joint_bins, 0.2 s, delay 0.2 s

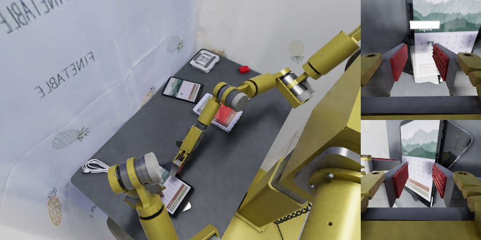R joints -68 112 -156 75 26 -58 -114, 377 212 56, 4 74 -68, 5 -68 -73, 37. L joints -107 -88 112 -118 -26 130 -38, 370 337 46, -7 -17 -98, 0 -99 17, 38. Camera 187 444 876, 32 -44 -84, -82 -58 0

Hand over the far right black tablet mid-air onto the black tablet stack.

129 128 128 131 128 125 130 122 125 127 127 127 126 132 127 122
